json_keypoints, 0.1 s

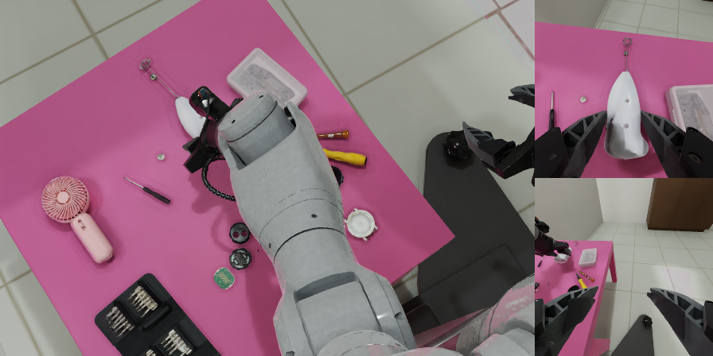R 253 -194 170, 80 14 -58, 15 -99 -3, 79. L 460 140 33, 47 13 -87, 27 -96 0, 47. Camera 81 246 1133, 24 -13 -96, -48 -88 0
{"right": {"points": [156.4, -210.5, 239.3, 245.1, -144.9, 171.0, 260.3, -242.5, 168.5]}, "left": {"points": [403.8, 123.5, 138.0, 469.6, 107.2, 33.4, 451.4, 172.1, 33.5]}}

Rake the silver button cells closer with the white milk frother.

{"left": {"points": [401.6, 124.1, 134.3, 460.8, 128.8, 29.3, 454.1, 152.1, 29.4]}}
